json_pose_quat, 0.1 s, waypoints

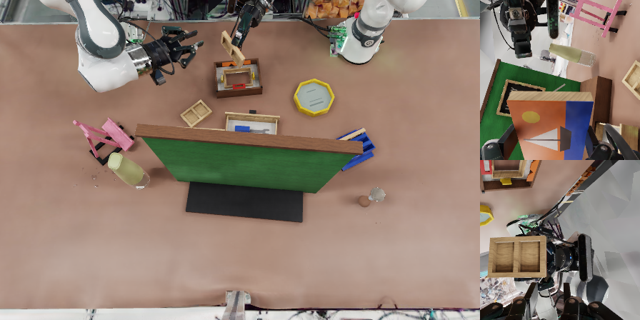R 207 -119 326, -59 78 -20, -79 -51 34, 31. L 195 -5 261, 86 -47 -21, -31 -14 -94, 75. Camera 870 30 1042, -34 -1 -94, 0 100 -2
{"right": {"position": [0.207, -0.119, 0.326], "rotation": [0.180, -0.622, 0.461, 0.607], "gripper": 0.031}, "left": {"position": [0.195, -0.005, 0.261], "rotation": [0.242, -0.486, 0.609, -0.578], "gripper": 0.075}}

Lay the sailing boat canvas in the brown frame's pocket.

{"right": {"position": [0.204, -0.119, 0.327], "rotation": [0.181, -0.619, 0.466, 0.606]}, "left": {"position": [0.164, -0.068, 0.293], "rotation": [0.231, -0.459, 0.522, -0.681], "gripper": 0.035}}
